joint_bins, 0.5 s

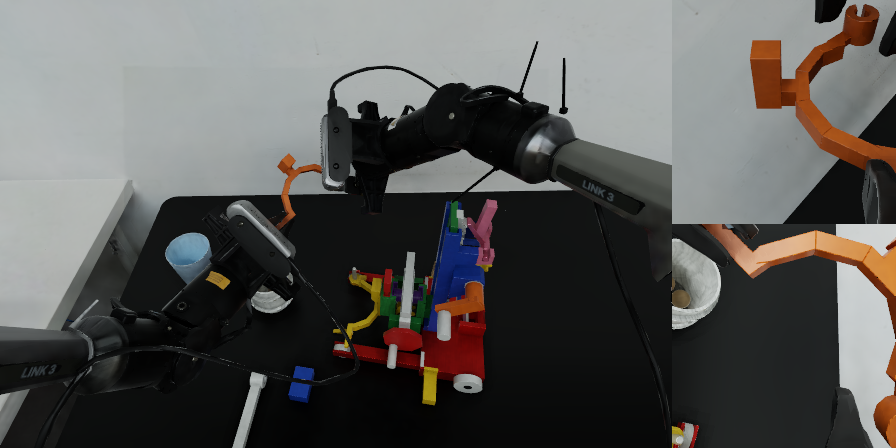R joints 29 118 -102 28 35 -91, 475 36 258, 49 57 -66, 81 -1 59, 40. L joints -23 98 -33 1 -51 36, 402 113 227, 89 -42 -19, -44 -65 -61, 8. Camera 20 25 635, 68 3 -73, -1 -100 -4

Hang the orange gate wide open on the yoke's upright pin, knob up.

128 129 127 128 128 129 0 128 128 128 128 128 128 0
